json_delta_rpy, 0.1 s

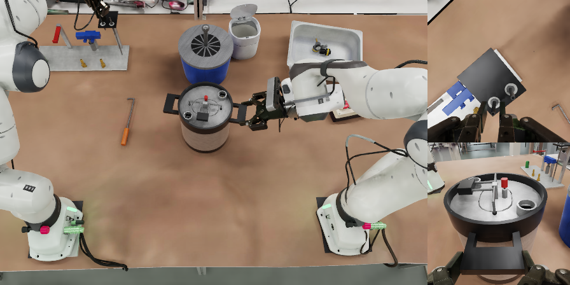R 321 -153 190, 14 84 -53, 99 -16 0, 77. L 720 380 260, 0 0 -100, -64 -77 0, 20. Camera -288 -23 1250, 42 -2 -91, -2 -100 2

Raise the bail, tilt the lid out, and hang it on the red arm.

{"right": {"grip": 0.43}, "left": {"position": {"x": -7.8, "y": -4.5, "z": 16.1}, "rotation": {"roll": 1.3, "pitch": -0.2, "yaw": -2.2}}}
